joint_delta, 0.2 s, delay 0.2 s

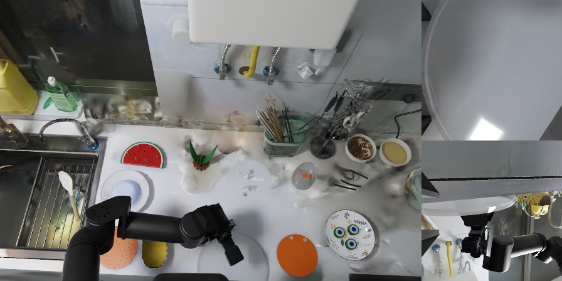R joints 55 -21 2 -89 97 -15 -80, 73 -210 -4, 82 51 26, -22 -14 97, 39. L joints -62 16 -98 -103 -30 33 -82, 316 -59 -7, 1 1 -100, -52 86 0, 102. Camera 52 -26 1252, 45 0 -89, 5 -100 2

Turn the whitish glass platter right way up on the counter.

R496503502482498498523499 L480524522463513501477499
